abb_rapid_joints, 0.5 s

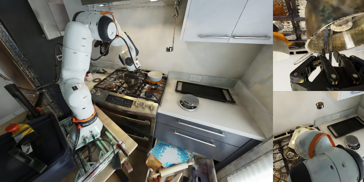R joints -5 23 25 -117 124 169 -133, 643 217 163, 61 48 -63, -50 85 16, 28. Camera -74 -518 648, 58 57 -59, 69 -73 -2
MoveAbsJ [-5.1,23.0,25.4,-116.8,123.6,169.3,-132.8], vmax, fine, tool0;
g_MoveTo 28.1;

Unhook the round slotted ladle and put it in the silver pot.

MoveAbsJ [-12.2,3.4,29.0,-133.7,108.5,163.7,-112.9], vmax, fine, tool0;
g_MoveTo 70.1;
